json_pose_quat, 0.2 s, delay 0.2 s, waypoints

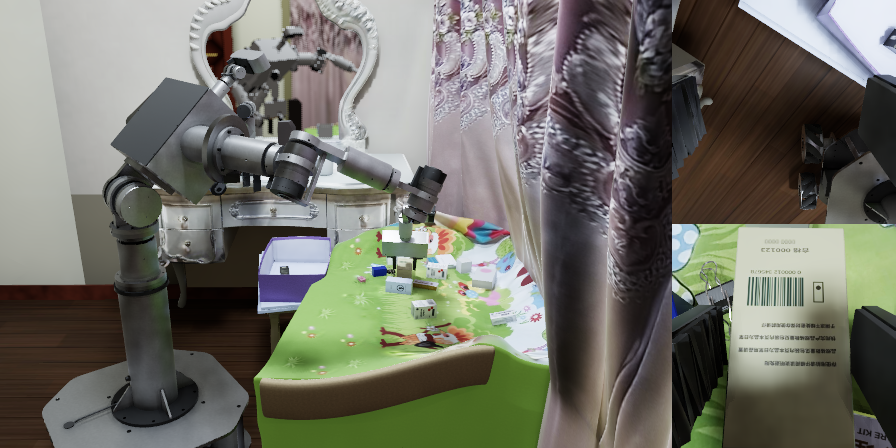R 574 -183 54, 39 41 -82, 73 -69 0, 56. L 351 451 212, -1 0 -100, 3 -100 0, 72. Camera -655 -1512 852, 55 76 -34, 81 -58 0
{"right": {"position": [0.574, -0.183, 0.054], "rotation": [0.118, -0.876, -0.377, -0.275], "gripper": 0.056}, "left": {"position": [0.351, 0.451, 0.212], "rotation": [0.000, -1.000, -0.014, 0.007], "gripper": 0.072}}

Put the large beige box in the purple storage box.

{"right": {"position": [0.573, -0.183, 0.037], "gripper": 0.051}, "left": {"position": [0.351, 0.448, 0.212], "rotation": [0.000, -1.000, -0.013, 0.006]}}
